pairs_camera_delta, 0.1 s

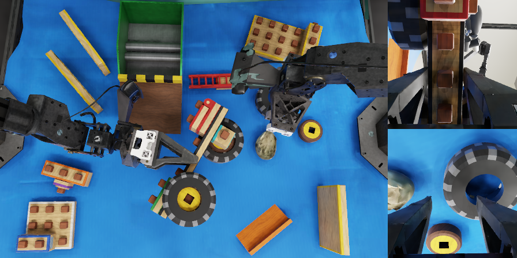R 178 -48 646, -3 21 98, 27 -94 21, 39. L -10 53 550, 98 18 3, 7 -20 -98, 31. Camera 681, 2 -21 -98

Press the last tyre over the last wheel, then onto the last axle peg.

R: position x=+2 y=+1 z=+8 rotation rx=-0.1 ry=+0.4 rz=-0.4 grip=+1 | L: position x=+2 y=-2 z=-18 rotation rx=-0.6 ry=+3.0 rz=-0.1 grip=-13
